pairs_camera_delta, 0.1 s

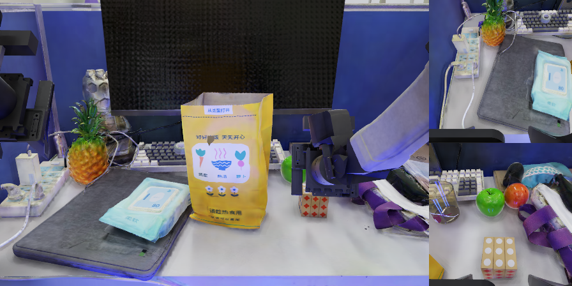R 221 104 787, 12 11 99, 99 2 -13, 74. L -305 16 586, -1 35 94, 100 1 0, 72. Camera 450, 0 -94 -35

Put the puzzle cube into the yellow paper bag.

R: position x=+0 y=+3 z=+30 rotation rx=+1.3 ry=+0.6 rz=+0.6 | L: position x=+0 y=+0 z=+0 grip=+1
